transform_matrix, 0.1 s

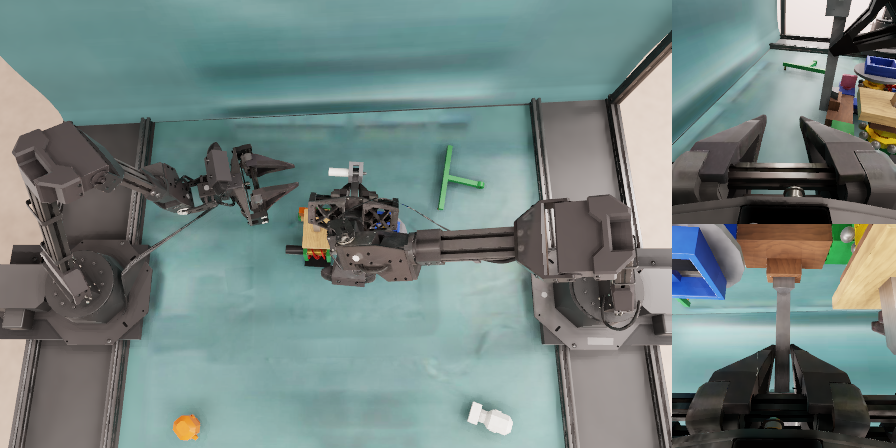R 173 -24 130, 72 -6 -69, 7 100 -1, 13. L 217 100 88, 27 -96 -9, -96 -27 1, 33. Camera -159 -6 1039, 28 2 -96, 1 -100 -1
right matrix: -0.685 0.071 0.725 0.173 0.045 0.997 -0.055 -0.024 -0.727 -0.005 -0.687 0.130; gripper: 0.013
left matrix: 0.031 -0.963 0.268 0.217 -0.085 -0.269 -0.959 0.100 0.996 0.007 -0.090 0.088; gripper: 0.033

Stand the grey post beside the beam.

right matrix: -0.684 0.073 0.725 0.173 0.046 0.997 -0.056 -0.024 -0.728 -0.005 -0.686 0.123; gripper: 0.000
